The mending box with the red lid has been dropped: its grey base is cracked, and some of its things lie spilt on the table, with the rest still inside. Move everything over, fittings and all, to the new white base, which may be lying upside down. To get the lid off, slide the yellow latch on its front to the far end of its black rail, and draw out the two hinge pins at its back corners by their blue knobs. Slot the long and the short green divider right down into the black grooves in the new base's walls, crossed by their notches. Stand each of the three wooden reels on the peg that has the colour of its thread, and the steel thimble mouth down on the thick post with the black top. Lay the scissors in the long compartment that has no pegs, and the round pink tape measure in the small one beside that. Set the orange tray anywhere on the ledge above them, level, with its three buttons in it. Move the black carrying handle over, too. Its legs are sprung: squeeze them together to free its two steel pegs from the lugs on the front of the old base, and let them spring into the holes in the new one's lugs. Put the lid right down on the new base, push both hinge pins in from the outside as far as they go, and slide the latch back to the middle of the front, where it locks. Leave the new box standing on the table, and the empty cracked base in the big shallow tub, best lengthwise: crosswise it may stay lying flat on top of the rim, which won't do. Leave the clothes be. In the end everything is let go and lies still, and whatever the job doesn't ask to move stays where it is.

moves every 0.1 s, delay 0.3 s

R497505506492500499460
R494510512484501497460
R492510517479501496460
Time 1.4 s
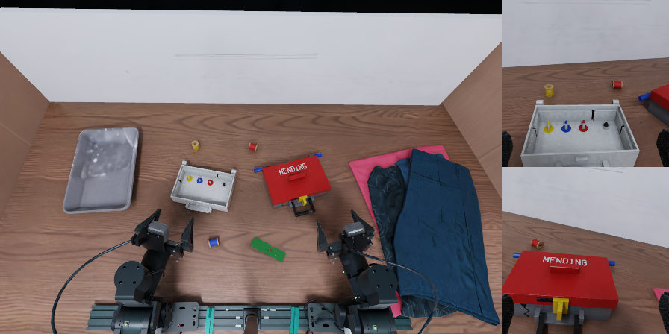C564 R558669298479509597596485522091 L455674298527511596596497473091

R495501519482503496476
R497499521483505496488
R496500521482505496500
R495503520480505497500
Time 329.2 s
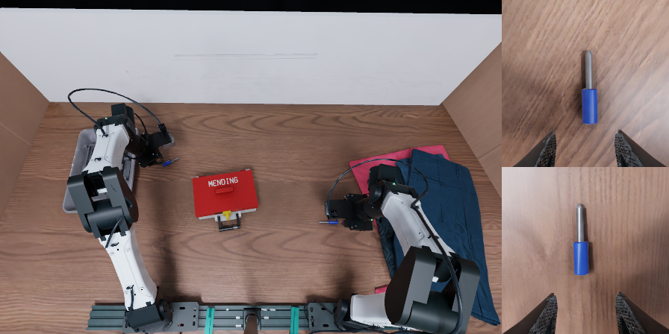C564 R575705305477597509502492600036 L424707359526595517546503411036

R491507502499499506500
R491506502499499506500
R492506502498499506500
R493504502499500505500
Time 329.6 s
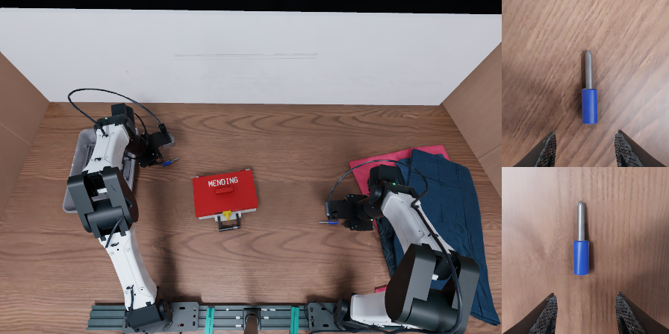C564 R575706305477597508501491600036 L424707359526595517546503411036

R496501503
R498499503
R499499502
hold
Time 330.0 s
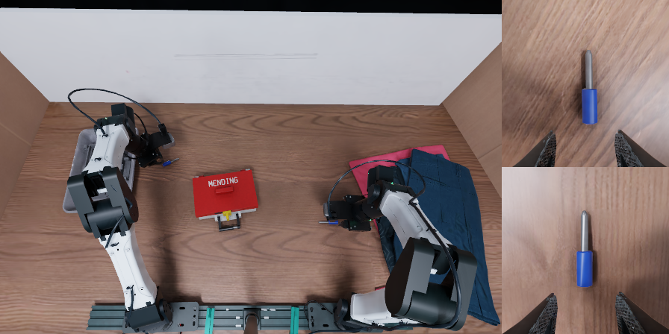C564 R573708305473596506500493600036 L424707359526595517546503411036

hold
hold
hold
hold
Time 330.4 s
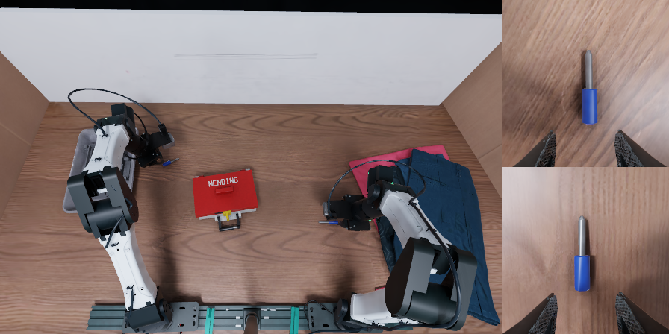C564 R573708305471596507501493600036 L424707358526595517546503411036

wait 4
R502507501498501500500 L500507499498499500500
R504514500496502501500 L501514499497498499500
R503518499495502501500 L502519500496498499500
R501516498496502501500 L503519500496498499500
R500513498496501501500 L503515502
R499511497496501501500 L503509504
R499510497497501501500 L503507505
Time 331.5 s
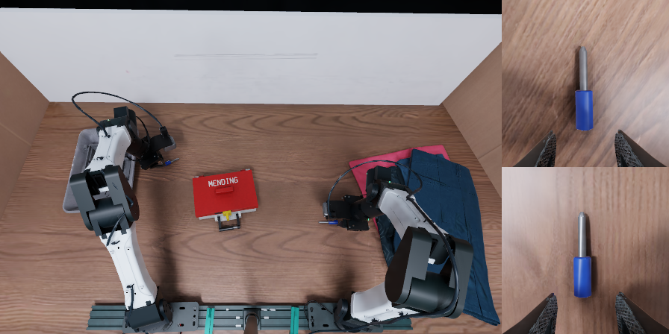C564 R573712306470595504501496600036 L424712357527596513547499412036

R499509499498501500500 L504508504500499500500
R498506498 L504507503
R498507496497501501500 L503508503
R498508497497501501500 L503507504500499500500
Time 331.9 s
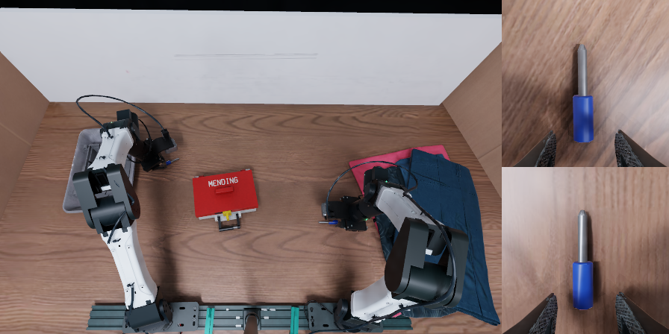C564 R573716306470595502502499600036 L424715357527596512547498412036

R498508497497501501500 L503506504
R498505497 L503504504
R498501498 L503501504
R498501498 L503502504
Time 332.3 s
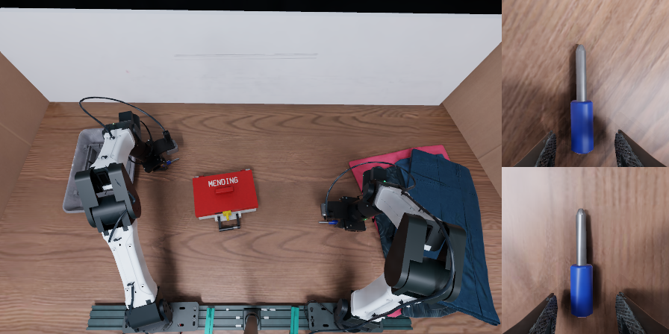C564 R573718306469595500502501600036 L425718357527596511547497412036

R498501498 L503502504
R498501498 L503502504
R499501498 L503502504
R499501498 L503502504
R499501498 L503502504
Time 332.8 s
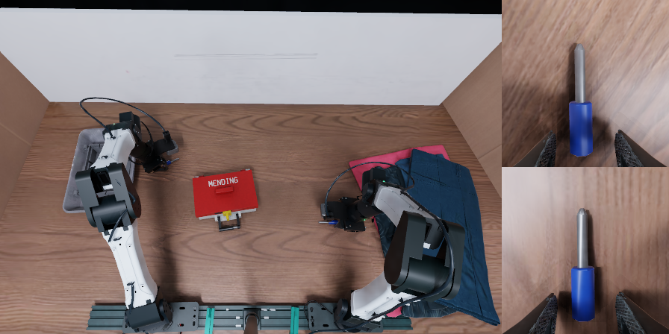C564 R573718305469595499503502600036 L425718357527596510547496412036

R499501498 L503502504
L503501504
R499501498 L503502504
R499501498 L503502504
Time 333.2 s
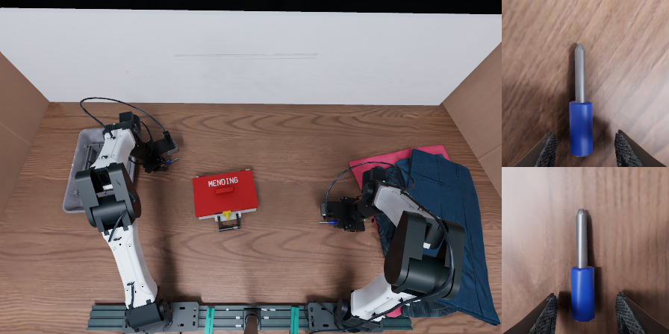C564 R573718305469595499503502600036 L425718357527596511548496412036

R499501498 L503501504
R500501498499500500471 L502501504501500500471
R500501498499500500471 L503501504501500500471
R500501497499500500487 L502501503500500500488
R500500498 L502501502
R500500498 L502501502
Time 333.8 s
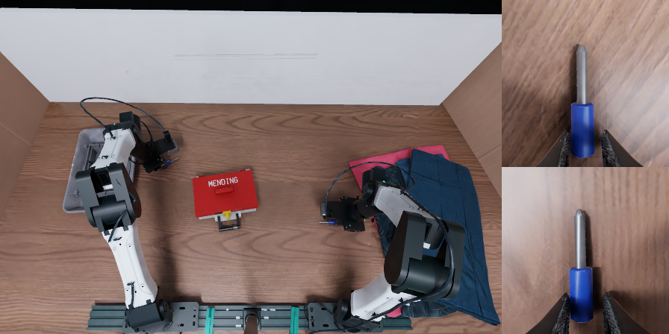C564 R573718306469595500503501600016 L425718357527596511548497412016

L501501502
R500490499502500499490 L501489502501500500504
R500480499504500498490 L500476501503500501500
R488470512505498500504 L504465489505507499500
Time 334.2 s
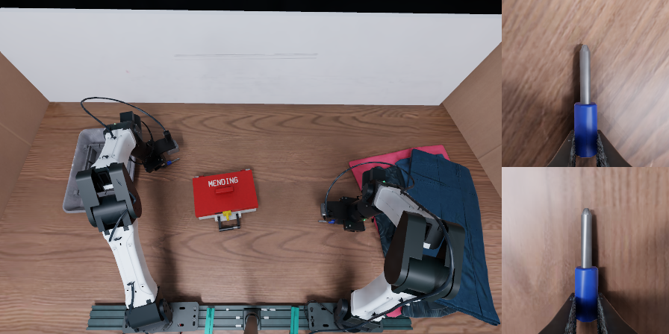C564 R573718306469595500503501600012 L425718358527596511548497412012

R476462528507496501500 L508453475506514497500
R468467541509495502500 L512451465507519495500
R466474544509496503490 L514453466511521495500
R467482538507498504490 L514461466511520494500
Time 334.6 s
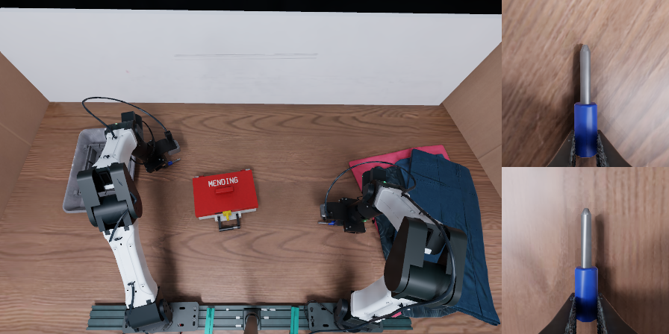C564 R571715305469595498502502600012 L427718355528596509546495411012

R467488535504498504504 L519476472509518494500
R466490536504498504500 L523487480509517494500
R466489538505498504500 L524493485508515494500
R465488537505498504490 L519488490507511496500
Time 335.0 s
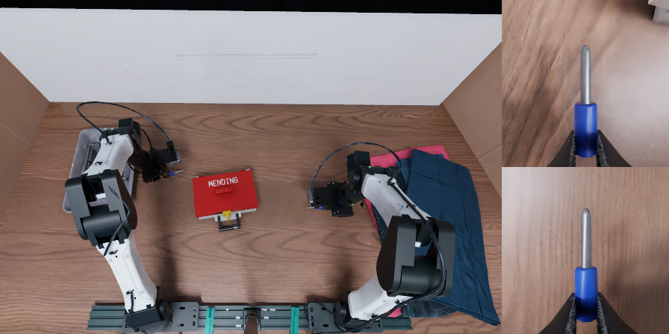C564 R561709316467594503496495600012 L431711343534594504528494404012

R465488537505498505490 L511481498508507497500
R465488537505498505504 L503476503509503498500
R464488537504498505500 L500476503508502498500
R463488537504498505500 L500477502507502498500
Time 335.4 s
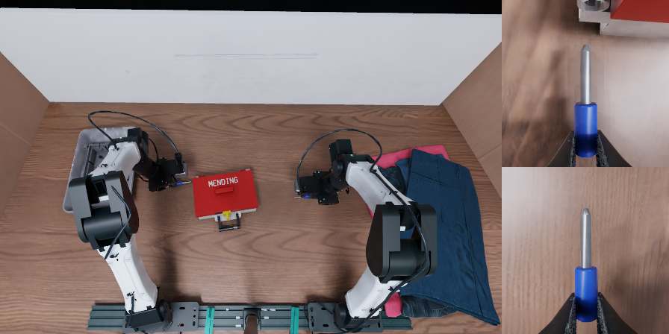C564 R551708326465594504492493599012 L438715337539592499516492402012

R463488536505498504490 L500477502507501499500
R463489533504497505490 L499480503506501499500
R463490531504496505504 L499486502504500499500
R465491529504496505490 L499494501
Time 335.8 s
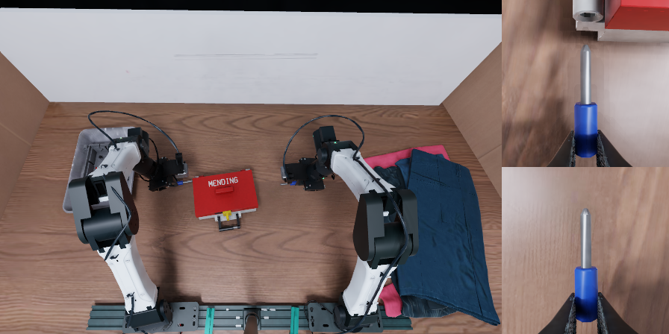C564 R540707337462592506490489599012 L438713338539592501514495401012

R473491522503497504500
R476495516502498503490 L498500499
R478498512502499503490 L498500500
R478500510502499503490
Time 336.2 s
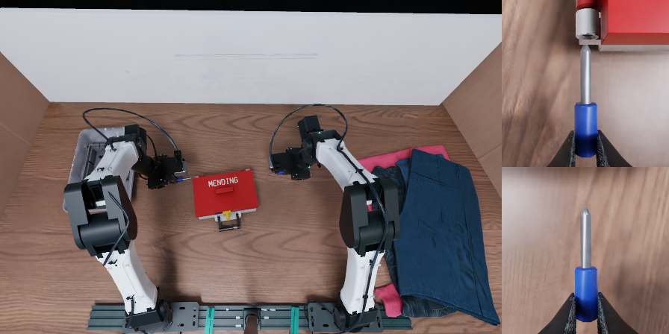C564 R530707346459591508486485598012 L439709339540591505513499401012

R479499509502499503490
R481496512503499503490
R483494512503499503490
R484494512503499503490
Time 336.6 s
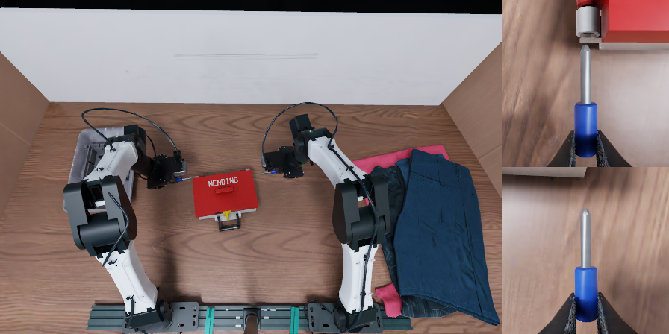C564 R525709347458591506485487598012 L439709339541591505513500401012

R485495511503499503490
R484496510503499503490
R485495510503499503490
R488493509503499502490
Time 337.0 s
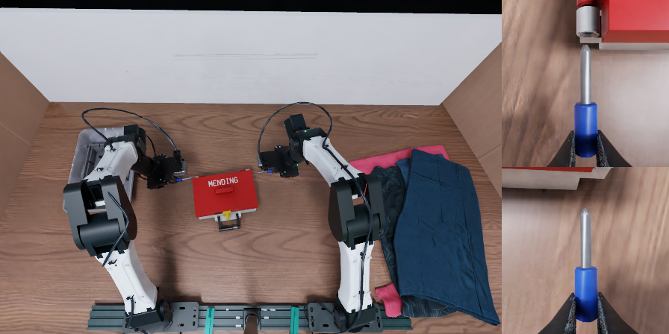C564 R522710349458590506485487598012 L439709339541591505513500401012

R490492509503499502490
R491491509503499502490
R492492508503499502490
R492493507503499502490
